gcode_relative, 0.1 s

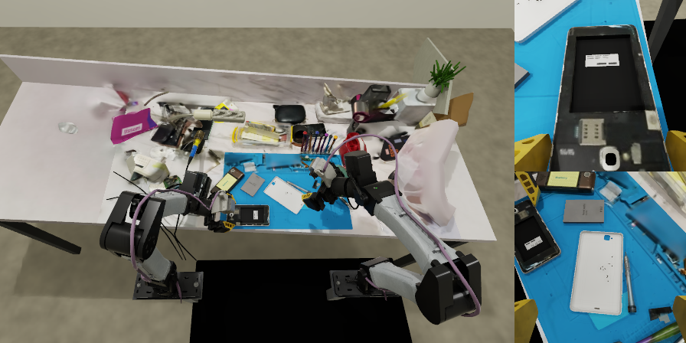R 273 -143 152, 38 63 -68, 85 -53 -1, 94. L 226 117 21, -2 -82 -57, -100 2 0, 77. Camera -111 46 962, 47 -2 -88, -1 -100 1

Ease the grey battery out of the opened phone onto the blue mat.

T1 G91 G1 X0.0 Y0.0 Z0.0 A0.0 B0.0 C0.0 S94.3
T2 G91 G1 X0.0 Y0.0 Z0.0 A0.0 B0.0 C0.0 S94.4
